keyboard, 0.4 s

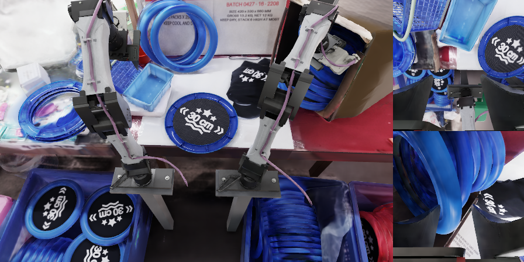R 387 593 685, 52 83 21, -71 55 -44, 57. L -262 558 618, 1 90 44, 100 1 -4, 87. Camera 853, -3 84 54, 100 4 0

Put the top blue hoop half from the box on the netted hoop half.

R> d4 w6 k3 q1 j4 x5
